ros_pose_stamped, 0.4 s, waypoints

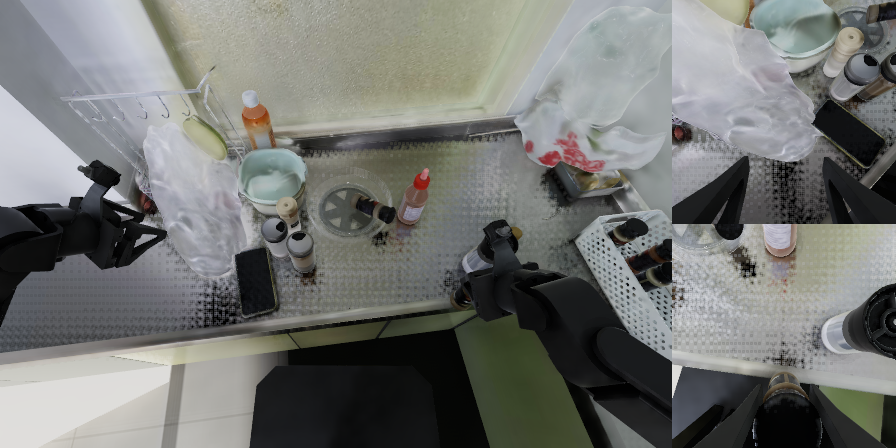R 389 -218 133, 48 13 -87, 26 -97 0, 36. L 461 341 201, 53 -37 -77, -57 -82 0, 56. Base. Camera 218 25 639, 49 0 -87, 0 -100 0
right_pose: {position: {x: 0.3892, y: -0.2180, z: 0.1328}, orientation: {x: -0.958, y: -0.126, z: -0.254, w: 0.035}}
right_gripper: {position: 0.0357}
left_pose: {position: {x: 0.4610, y: 0.3411, z: 0.2013}, orientation: {x: 0.897, y: -0.279, z: 0.326, w: 0.104}}
left_gripper: {position: 0.0556}
base: {forward: 0.0000, left: 0.0000, turn_left: 0.000}

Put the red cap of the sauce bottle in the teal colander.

right_pose: {position: {x: 0.3942, y: -0.2380, z: 0.1428}, orientation: {x: -0.958, y: -0.128, z: -0.254, w: 0.037}}
right_gripper: {position: 0.0000}
left_pose: {position: {x: 0.4630, y: 0.3331, z: 0.1993}, orientation: {x: 0.900, y: -0.282, z: 0.316, w: 0.104}}
left_gripper: {position: 0.0558}
base: {forward: 0.0000, left: 0.0000, turn_left: 0.001}
